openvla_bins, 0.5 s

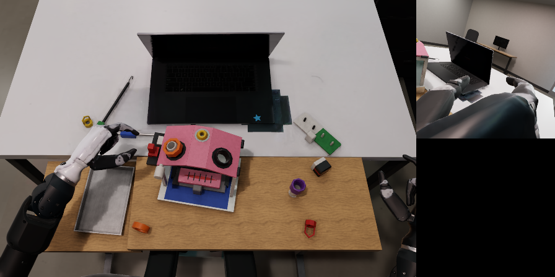R 378 60 705, -55 -77 32, 80 -60 -6, 50, tips 11 85 165, 12 154 178, -5 101 117, -19 108 113, -38 117 110. L -168 11 785, 91 6 41, 14 -98 -16, 31, tips 10 103 158, 11 157 162, 26 112 111, 34 109 111, 57 108 108. Camera 880, 0 -47 -88

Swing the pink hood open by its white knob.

128 128 128 128 128 128 189 128 128 128 128 128 128 128 128 128 128 128 128 128 128 128 129 134 119 184 90 140 148 128 128 128 128 129 128 128 128 128 128 128 128 128 128 128
